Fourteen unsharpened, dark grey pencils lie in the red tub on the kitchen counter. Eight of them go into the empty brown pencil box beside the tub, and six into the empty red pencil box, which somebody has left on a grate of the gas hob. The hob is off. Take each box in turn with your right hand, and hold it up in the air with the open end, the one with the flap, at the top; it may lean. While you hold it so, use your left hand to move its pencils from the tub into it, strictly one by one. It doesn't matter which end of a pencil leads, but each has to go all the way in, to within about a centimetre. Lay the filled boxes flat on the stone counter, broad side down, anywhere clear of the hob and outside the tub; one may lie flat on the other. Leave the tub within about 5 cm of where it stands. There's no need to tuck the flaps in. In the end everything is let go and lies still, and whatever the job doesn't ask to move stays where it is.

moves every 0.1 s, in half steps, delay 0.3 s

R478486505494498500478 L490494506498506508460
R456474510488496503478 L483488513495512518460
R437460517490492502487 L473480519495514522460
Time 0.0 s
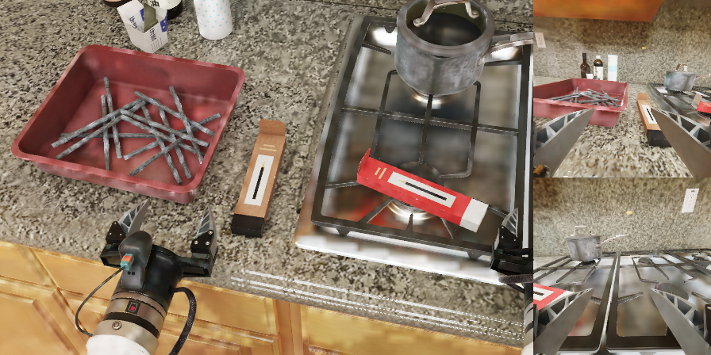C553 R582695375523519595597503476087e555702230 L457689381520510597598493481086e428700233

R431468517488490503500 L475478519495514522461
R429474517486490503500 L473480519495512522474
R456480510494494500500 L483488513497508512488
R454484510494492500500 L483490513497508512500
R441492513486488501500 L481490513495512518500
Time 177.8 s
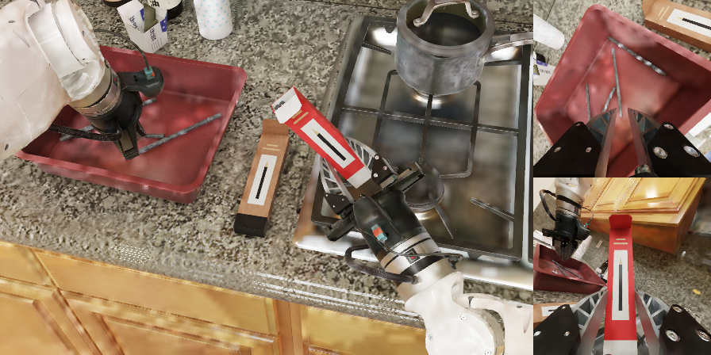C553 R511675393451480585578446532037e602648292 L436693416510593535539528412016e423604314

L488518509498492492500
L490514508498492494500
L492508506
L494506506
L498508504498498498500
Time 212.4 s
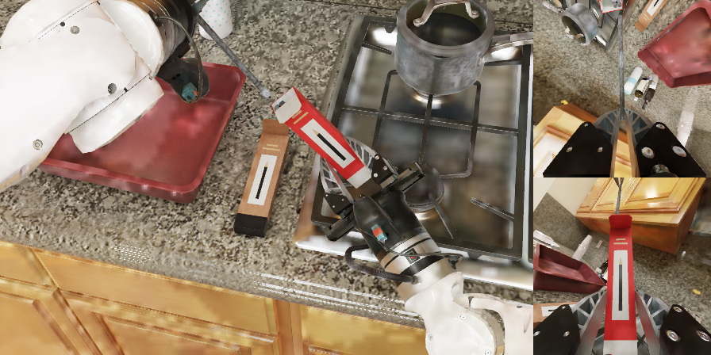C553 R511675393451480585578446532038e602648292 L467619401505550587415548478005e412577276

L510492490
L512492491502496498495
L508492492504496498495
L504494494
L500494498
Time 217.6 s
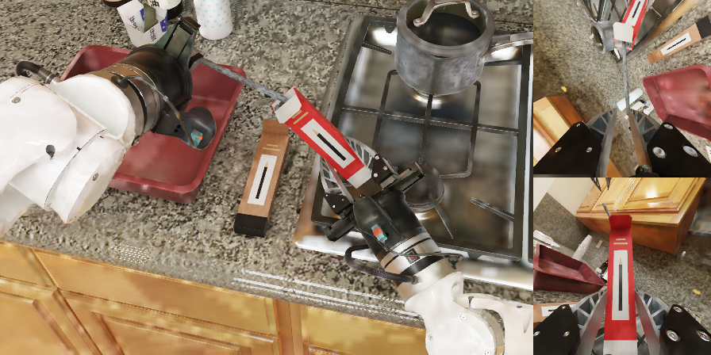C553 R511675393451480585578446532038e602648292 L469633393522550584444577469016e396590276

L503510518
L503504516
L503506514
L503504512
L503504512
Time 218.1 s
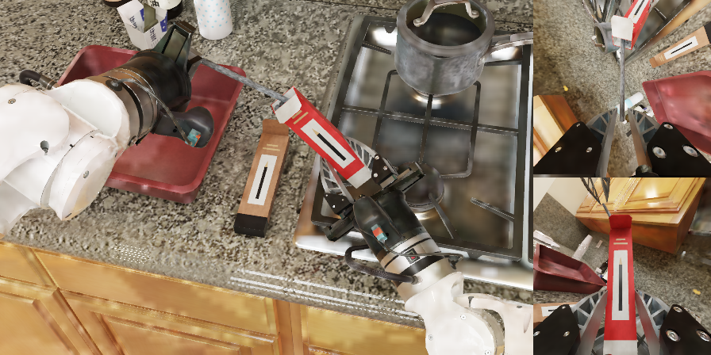C553 R511675393451480585578446532038e602648292 L469638397526549583449580469016e394594279

L505504512
L502502510
L502500504500500500492
L500498502500500500492
L502498502500500500490
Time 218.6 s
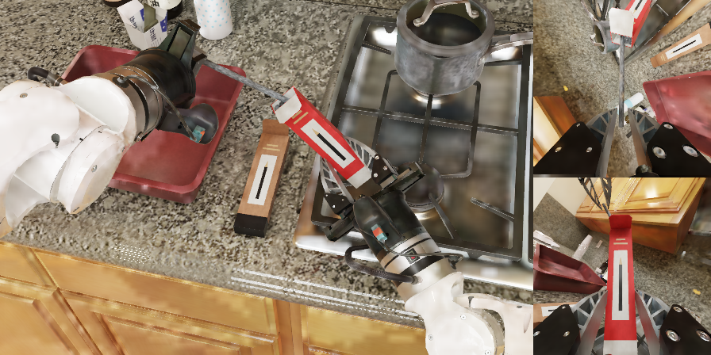C553 R511675393451480585578446532038e602648292 L470639400526549583448580469016e396594281

L500498502500500500492
L500498502500500500494
L500500502500500500495
L500500500500500500495
hold
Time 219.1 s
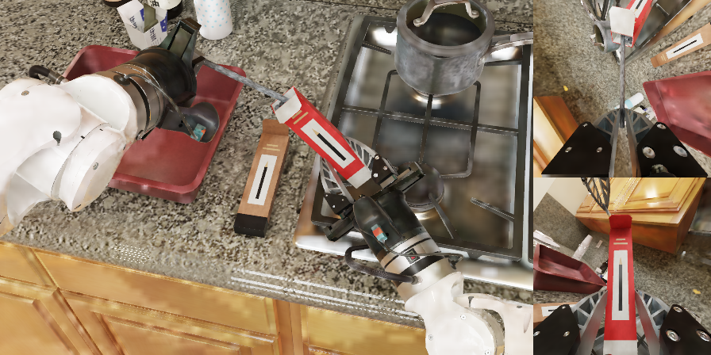C553 R511675393451480585578446532038e602648292 L470639400526549583449580469006e397593281

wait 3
L506490500502498510494
L512482497505498518494
L522472495507500528494
L526468495508500532494
L530466495508498534494
L530466495508498534494
L534478494507498530494
L534490494507498524494
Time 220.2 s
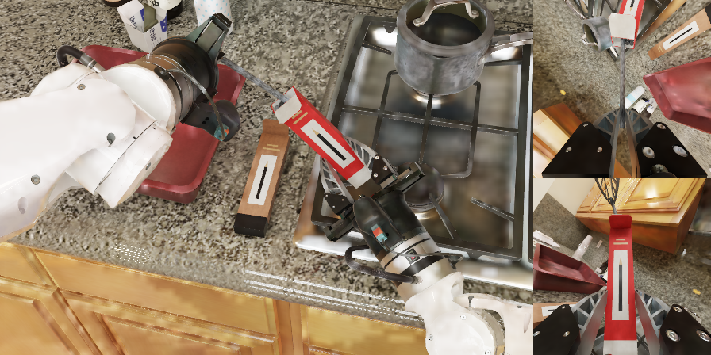C553 R511675393451480585578446532038e602648292 L474636399517550585435570471006e404586282

L540522494505500514494e541492526
L544546496502500506494e534504538
L528542495
L526536495
L528534497
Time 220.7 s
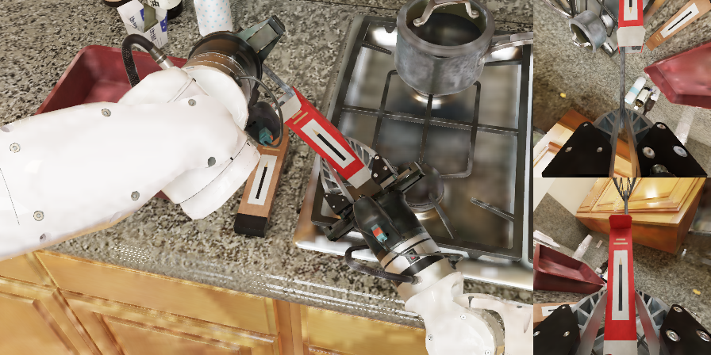C553 R511675393451480585578446532038e602648292 L482632398504547588421556474006e419577285

L530544495
L524532495
L516522495
L516518497
L514518497
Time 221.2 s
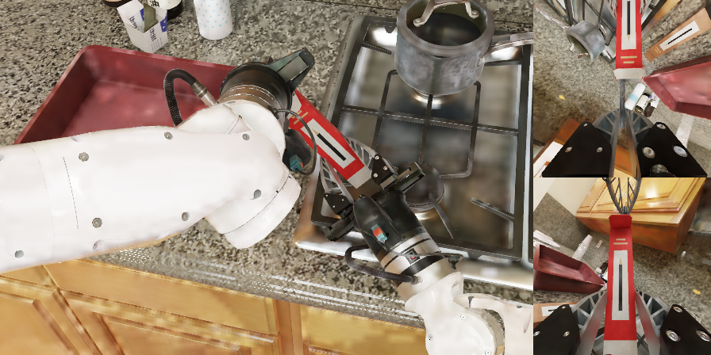C553 R511675393451480585578446532038e602648292 L489643397503547588421555473006e425578292

L512516497
L510514498
L510514498
L512514497
L510512498
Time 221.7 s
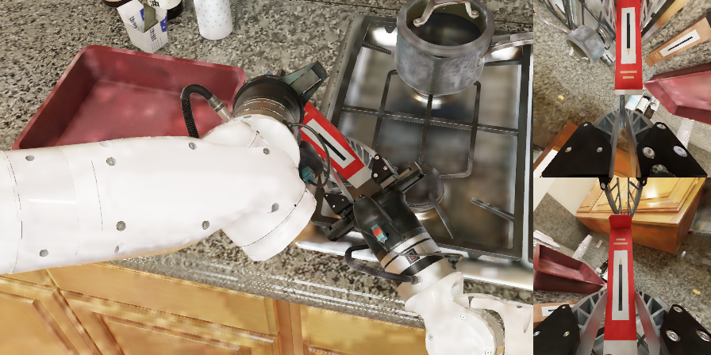C553 R511675393451480585578446532038e602648292 L492647396503547588421555473006e428579295

L506508498
L502504500
hold
hold
hold
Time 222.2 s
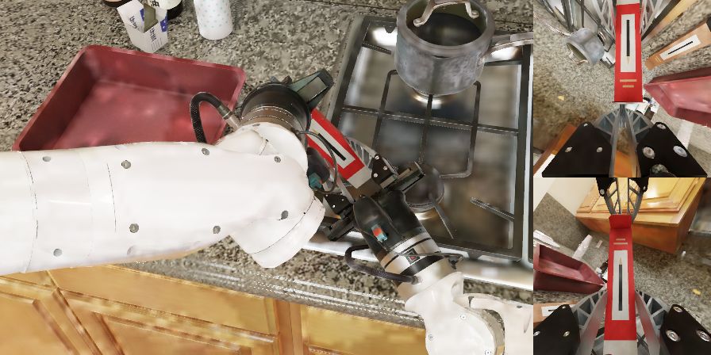C553 R511675393451480585578446532038e602648292 L494649396503548588421555473006e429580296

hold
hold
hold
L502500500500500500514
L502500500500500500511
L500500500500500500509
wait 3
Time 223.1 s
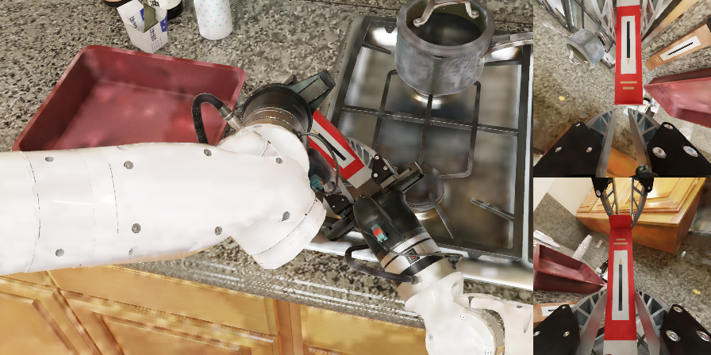C553 R511675393451480585578446532038e602648292 L494650396503548588421555473016e429580296

L488488493498496496500
L475478485496492492500
L465482486491482484500
L463494488489476479500
L462502496489474477500
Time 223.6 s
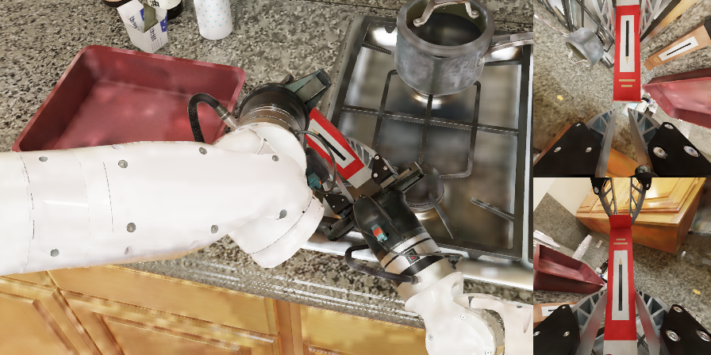C553 R511675393451480585578446532038e602648292 L493648395502548587422556471016e428580296

L462512502487472475500
L464520504485472475500
L468522506487472475500
L470524507487470475500
L470528509487470475500
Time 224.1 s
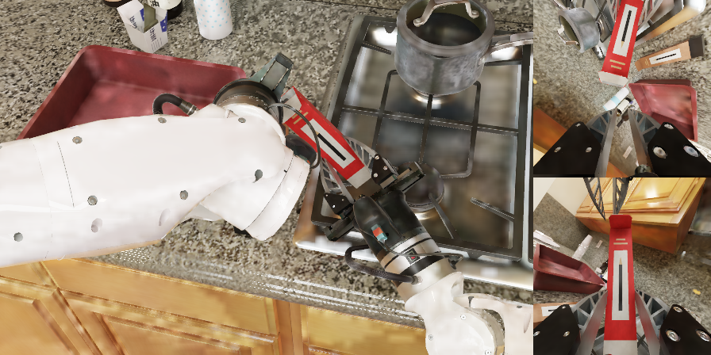C553 R511675393451480585578446532038e602648292 L484649393495557582440564452016e423581295

L471528511487472475500
L472528509487472475500e496512510
L475528511487472475500e500510510
L471526513487470477500
L473530513487470475500
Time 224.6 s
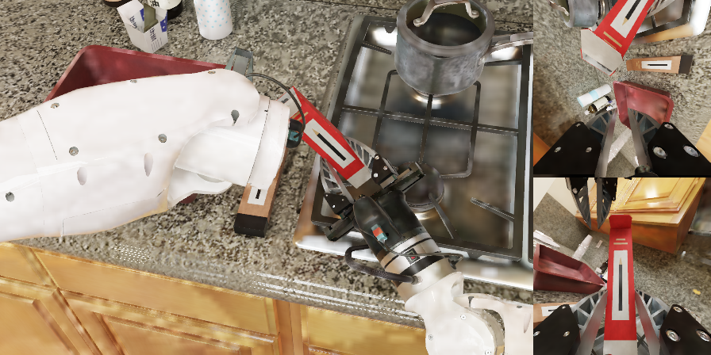C553 R511675393451480585578446532038e602648292 L476657395489570571474567430016e419588300

L477528513487472475500
L477530511487472475500e504504506
L475530513489470475500e508498504
L473528517489470477500
L475528515487472477500
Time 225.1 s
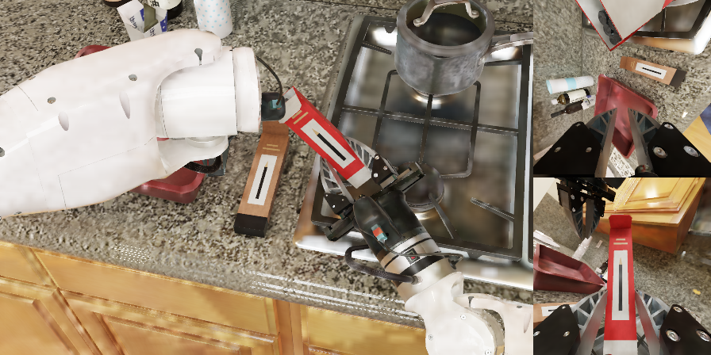C553 R511675393451480585578446532038e602648292 L470665396490581558508559419016e418592304

L475532513487470477500
L475532515487470477500e504508510
L475534515487470477500
L477532515487470477500
L477534513487470475500
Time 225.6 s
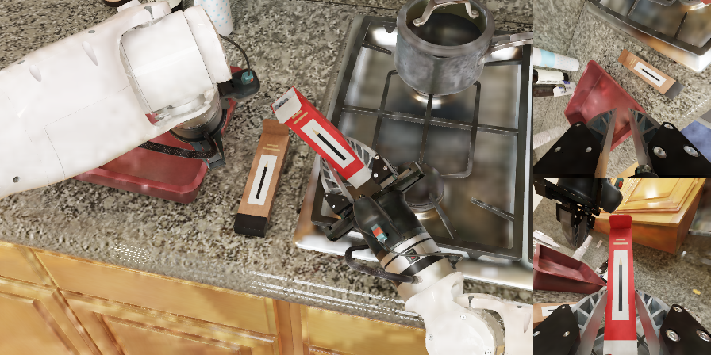C553 R511675393451480585578446532038e602648292 L465673399495589545541543419016e419595306

L477532515489472477500
L477534515487470477500e503516512
L481534513487470475500e507514512
L477534517489470477500
L477536515487470477500
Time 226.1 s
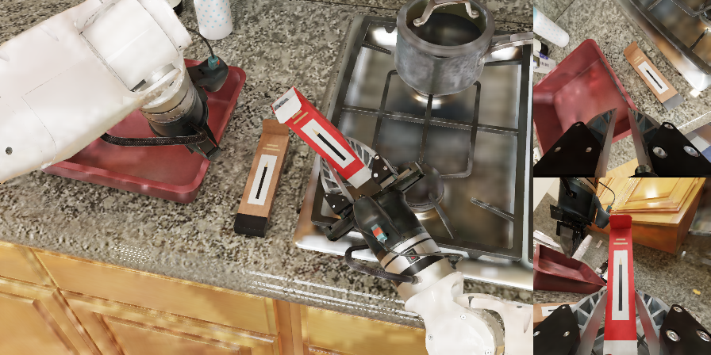C553 R511675393451480585578446532038e602648292 L461681401506594534567521429016e418600309

L481536513485470477500
L485534515487472477500e509518514
L485534515489472477500e511516513
L481536515489472479500
L485524511491482488500
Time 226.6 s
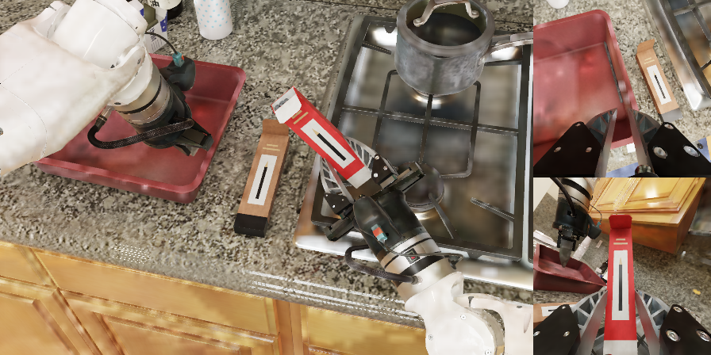C553 R511675393451480585578446532038e602648292 L458690404520595525586496448016e418606312

L488520507494486490500
L498518506495488488500e514502507
L494522506496488490500e516500507
L488516507496490494500
L492508506498494496500
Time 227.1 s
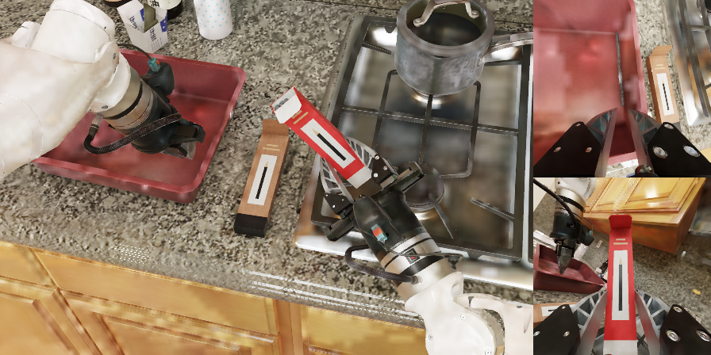C553 R511675393451480585578446532038e602648292 L456697406530593521591478465016e420610315

L498510502
L500512502500498498500e516496505
L502514504498496496500e518496507
L492512504
L494506504
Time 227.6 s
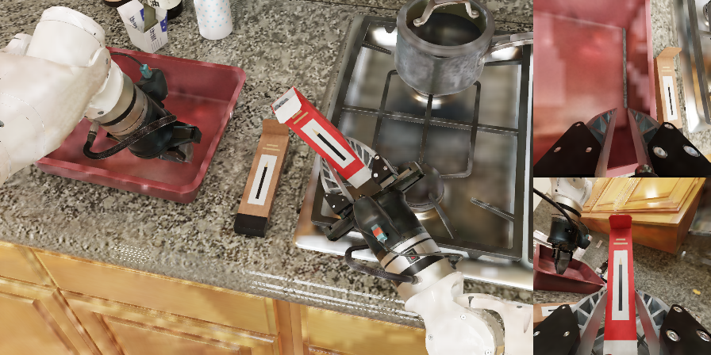C553 R511675393451480585578446532038e602648292 L455700407533592521592474471016e421611316

hold
hold
hold
L504508504
L506518506
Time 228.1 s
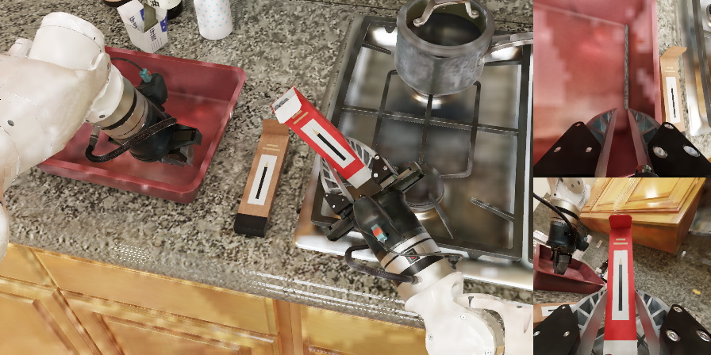C553 R511675393451480585578446532038e602648292 L455703407534592520592472473016e424611317

L508526508
L510528510
L512522507e518506507
L508518506e516500505
L498514504
L498510504
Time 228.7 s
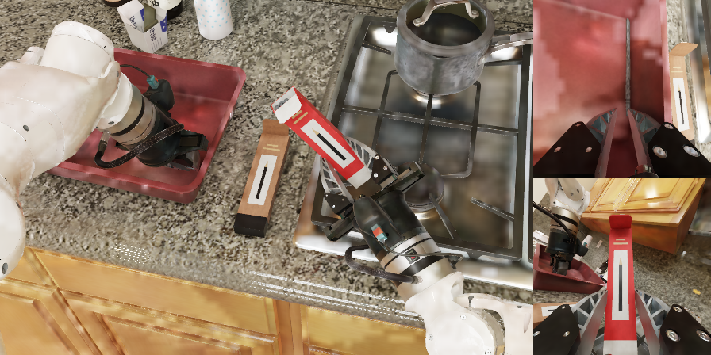C553 R511675393451480585578446532038e602648292 L457708409534592520592472473016e426615319

L502504502
L502504500
L496504500502500506500
L490502502505500512500
L482502503505500518500
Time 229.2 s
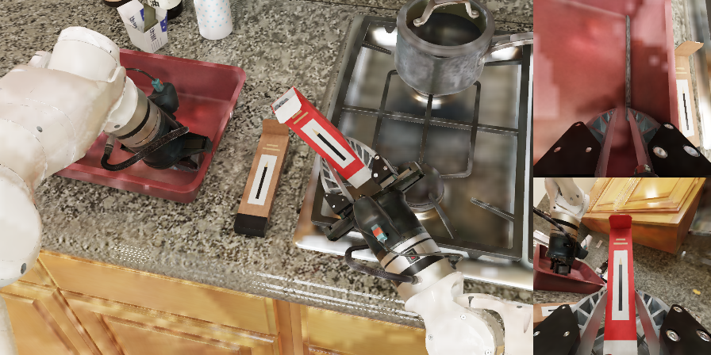C553 R511675393451480585578446532038e602648292 L458710410534592520592472473016e428615320

L478502503505500520500e524472497
L484498503505500516500e526474497
L480498501505500516500
L488492497502500508500
L506484494
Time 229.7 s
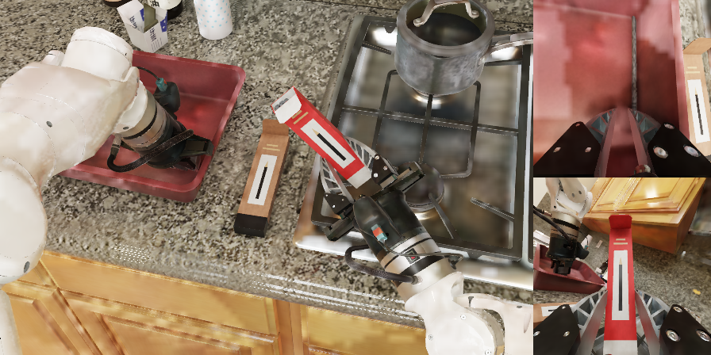C553 R511675393451480585578446532038e602648292 L455710411523594524595484473017e431612320

L510480492
L513484487
L510490492
L504496496e510492500
Le510496502
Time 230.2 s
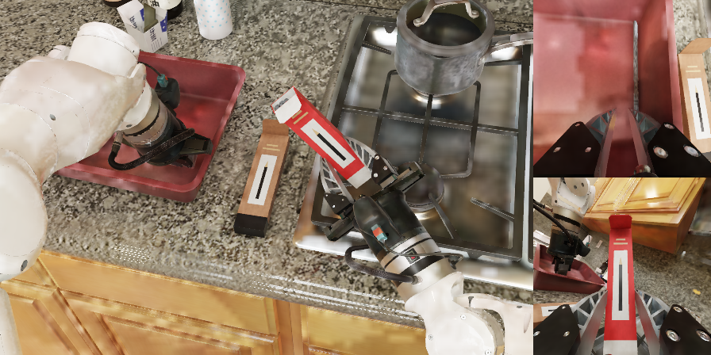C553 R511675393451480585578446532038e602648292 L454707410519595526595489472017e432607318

hold
hold
hold
hold
L506502502498500492500
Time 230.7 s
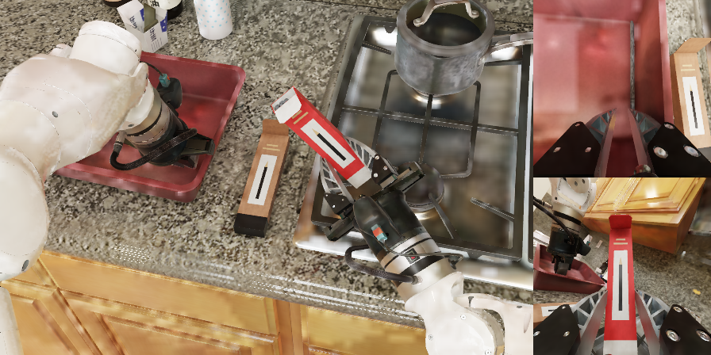C553 R511675393451480585578446532038e602648292 L455706409519595526595489472017e433606318

L512506503495500482500
L510510506493500478500
L510510506493500478500
L508506508495498484500
L502508506498498490500
L502512506500500492500
L500510502
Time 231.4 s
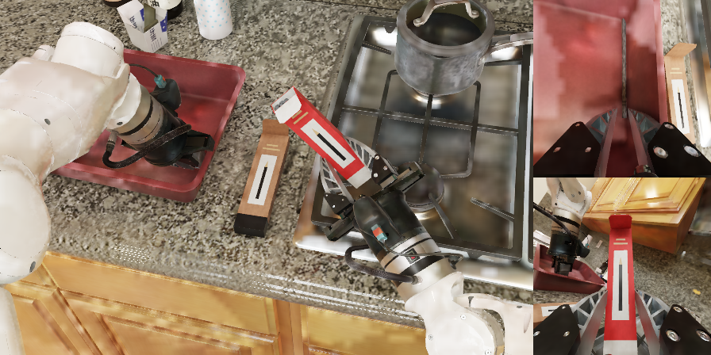C553 R511675393451480585578446532038e602648292 L458708409533592521592473473017e431612320

L500508502e516504505
L500506504e518502505
L496506502
L496504502
hold
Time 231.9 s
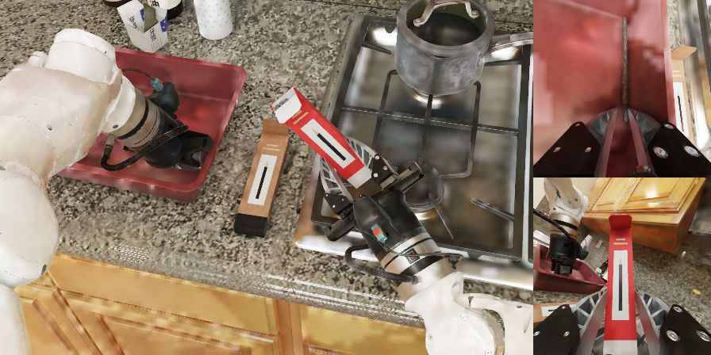C553 R511675393451480585578446532038e602648292 L459710410538590521591468473017e432615321

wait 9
L496502498500502504500
L494502500502506508500
L488502503505508514500
L484502503507510516500
L482502503507510518500
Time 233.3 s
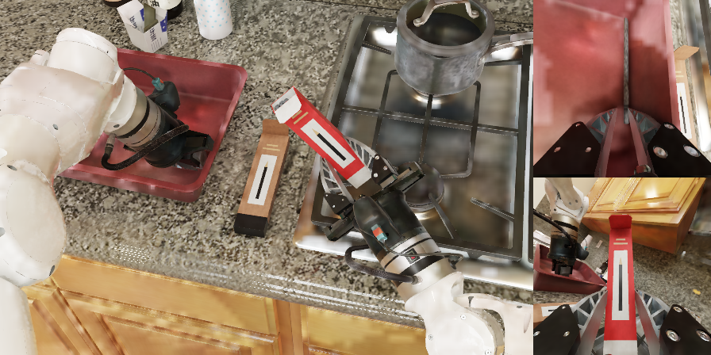C553 R511675393451480585578446532038e602648292 L459710411537591521591470472017e433615321

L482502501507510520500
L486502501507508518500
L488502501505506512500
L492500498500502506500
L494500498e512496499
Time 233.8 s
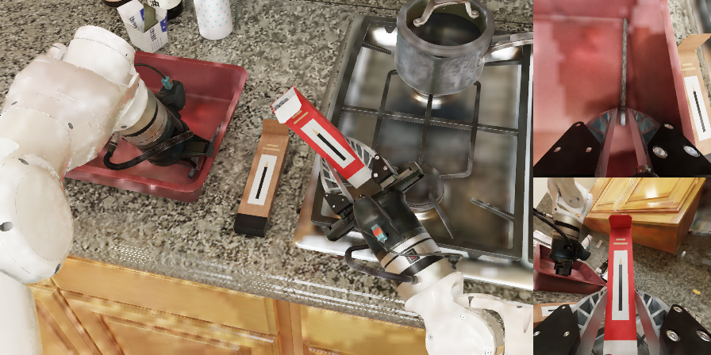C553 R511675393451480585578446532038e602648292 L456710412526594524591485463016e436612321

L496500498e510496500
L496500498
L496500498
L496500498
L496500498
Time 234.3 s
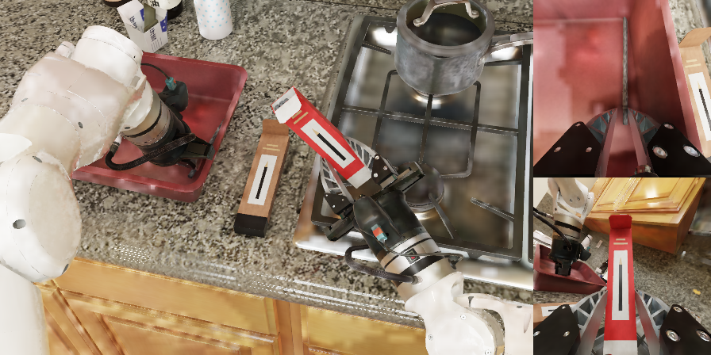C553 R511675393451480585578446532038e602648292 L455711412523594525591488461016e438611321

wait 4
L500502500502502504500
L502502500504504508500
L506502500504504510500
L506504498504504510500
L506502498504502506500
L506502498
L506502498500500498492
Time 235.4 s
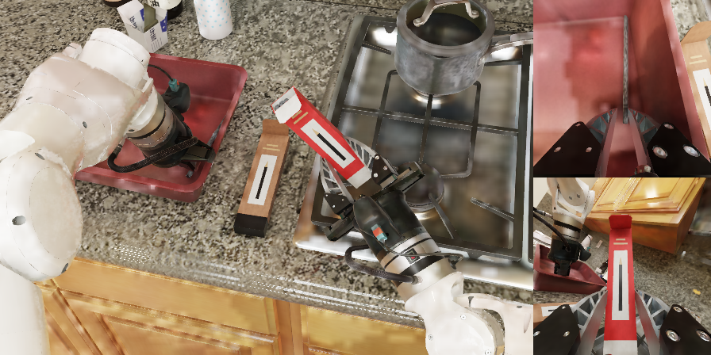C553 R511675393451480585578446532038e602648292 L454711412517595527591495459016e439609320

L506502500500502498492
L508502500500502498489
L506502500500500500491
L506502500500500500493
L506502498500500500495
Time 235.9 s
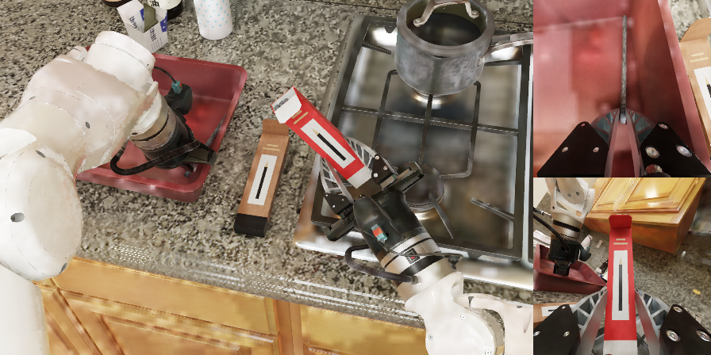C553 R511675393451480585578446532038e602648292 L454711412516595528591497459009e440607320

L504502498498500498495
L504486498
L502470498
L496438500502502502494
L492412504504504504494
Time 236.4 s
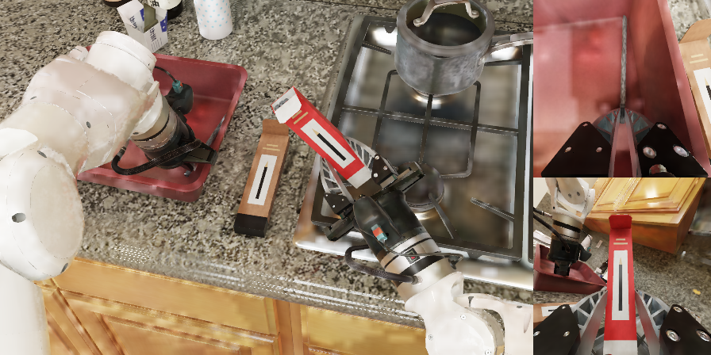C553 R511675393451480585578446532038e602648292 L455711412516595527591496459006e440607319

L490402502506512510494
L488404501507518516494
L488410499507524522494
L486414499509528524494
L488416499509530524494
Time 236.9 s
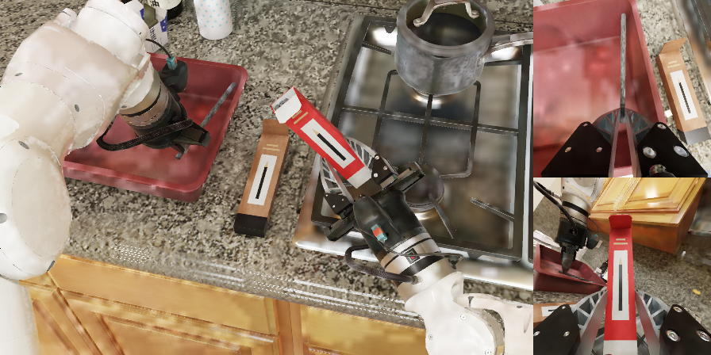C553 R511675393451480585578446532038e602648292 L453695410513595527588501453006e441599316

L486416497509530526494
L488416497509530526494
L488416497509530526494
L488416497509530526494
L490416494507530526494
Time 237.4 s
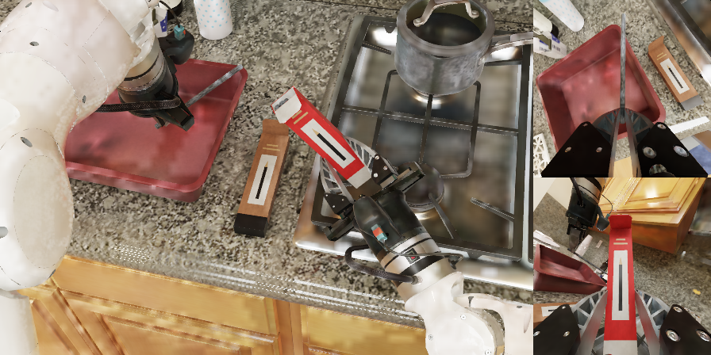C553 R511675393451480585578446532038e602648292 L450676408500595531571522433006e446589309

L490416492507528526494
L492416494509528526494e500466460
L494416492509530526494e496466458
L502418490507532522494
L502416490507530524494
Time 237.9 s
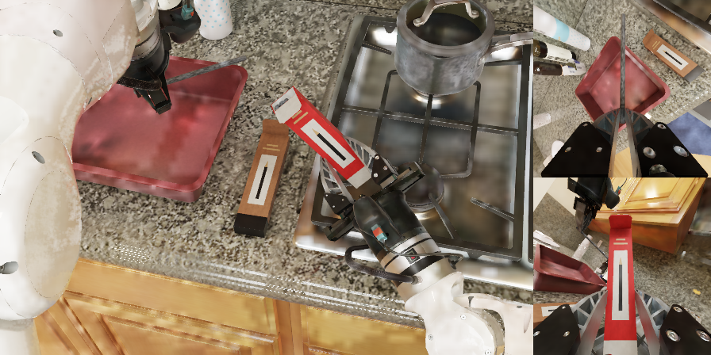C553 R511675393451480585578446532038e602648292 L447657406486592538544540419006e451580300

L500416490509530526494
L502416490509530526494
L501416488509530526494
L507416488507530526494
L511418487507530526494e496480456
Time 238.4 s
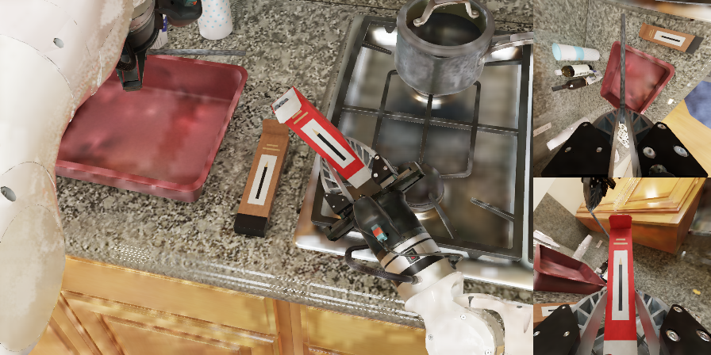C553 R511675393451480585578446532038e602648292 L446638404478585548510551414006e453573290

L521422487509530526494e496482458
L533426484509530522494
L545434486507530524494
L553442487507530526494
L564466489509530526494
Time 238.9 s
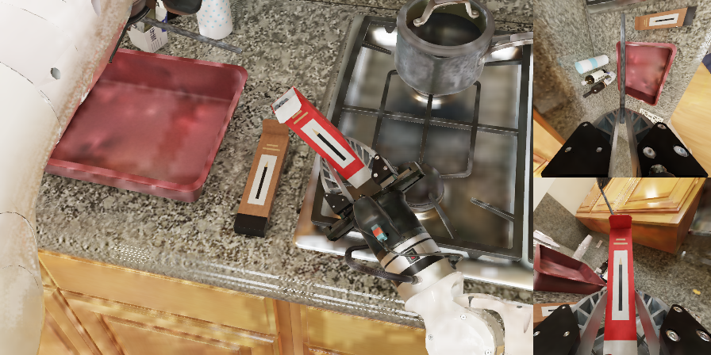C553 R511675393451480585578446532038e602648292 L449620401474576559475554420006e454568279

L562484489509528524494
L544496490505520516494
L534502494503514512494e497496488
L530506499505512512494e494498492
L532510498502512508494
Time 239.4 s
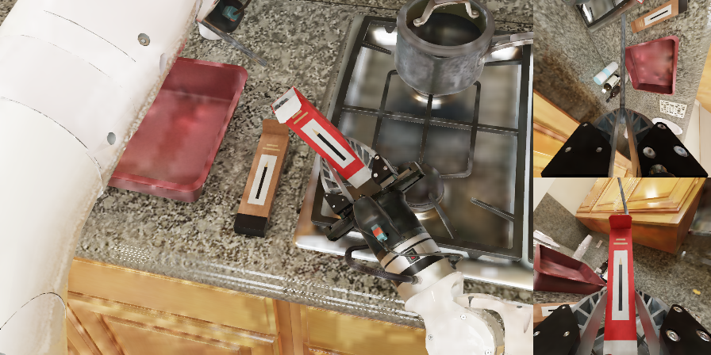C553 R511675393451480585578446532038e602648292 L462612398475567570445550433006e459566270

L524508497502510506494
L518500497504508506494
L516502497502506506494
L512500499502504504494
L512500499502504502494
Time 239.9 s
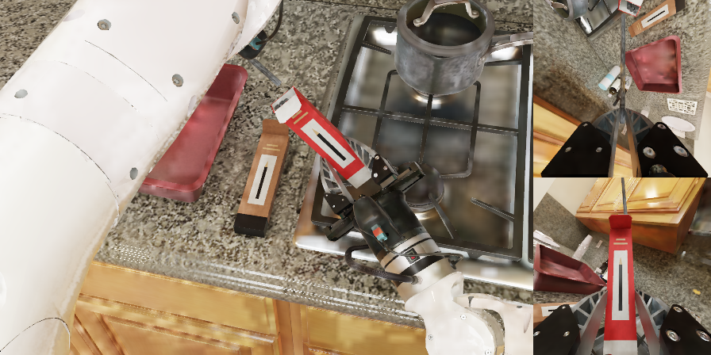C553 R511675393451480585578446532038e602648292 L468616397476564573435546439006e460566268

L512502499502504502494
L510498500
L508494500e492498500
L504490502e490498500
L502492500
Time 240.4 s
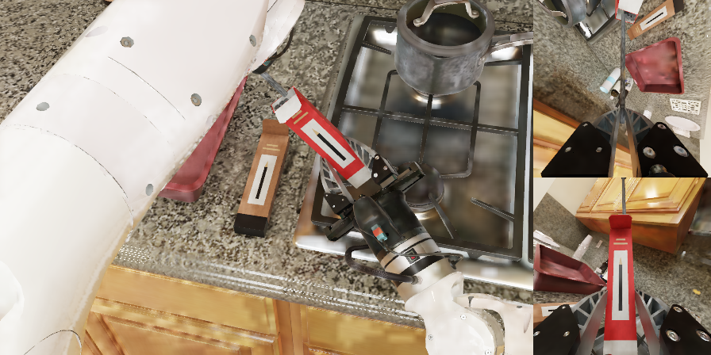C553 R511675393451480585578446532038e602648292 L471618397477563574432544441006e461566268

L500492500
L500490500
L500492502
L502494502
L502496500
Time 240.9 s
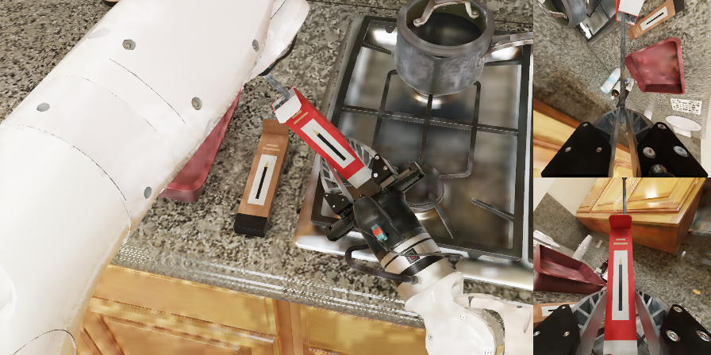C553 R511675393451480585578446532038e602648292 L472618397477563574432544442006e460566268

hold
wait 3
L502506502502500502494
L504510504
L508514502
L510516502
